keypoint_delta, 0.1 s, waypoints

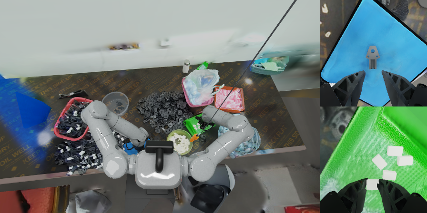R 367 1330 525, 3 100 8, -90 -1 45, 22. L -138 1307 302, -9 99 -10, 75 0 -67, 29. Camera 1358, 1 89 46, 100 -2 0

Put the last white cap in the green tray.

R499492500507500495492500503 L500517503496500503503500497
